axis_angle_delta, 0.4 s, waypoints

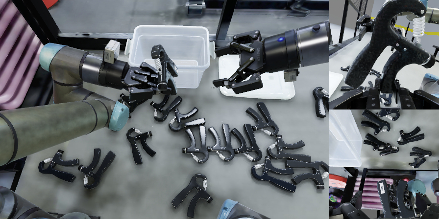R 405 -96 376, 14 83 -55, -99 12 -8, 88. L 379 20 325, -15 -97 -16, -96 11 26, 24. Camera 75 1 765, 47 5 -88, 5 -100 -2

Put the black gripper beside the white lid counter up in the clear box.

right position: -0.9 8.4 0.2; rotation: 0.54 -0.62 0.57 26.0
left position: 0.0 0.0 0.0; gripper: 0.0
